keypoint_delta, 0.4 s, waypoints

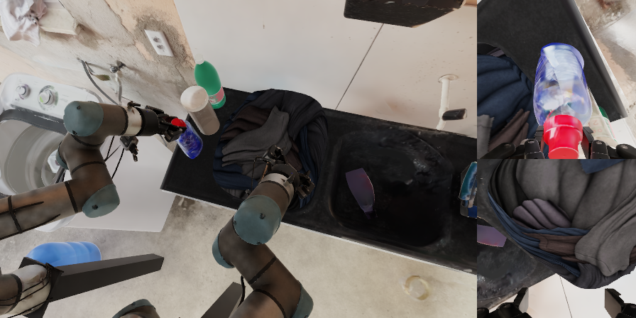R 70 669 204, 32 75 58, -67 -26 70, 87. L -288 698 350, 37 86 34, -66 -2 75, 45. Camera 960, -12 94 30, 99 13 0

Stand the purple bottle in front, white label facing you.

R500500500503501497497499503 L519514492525501469472500530
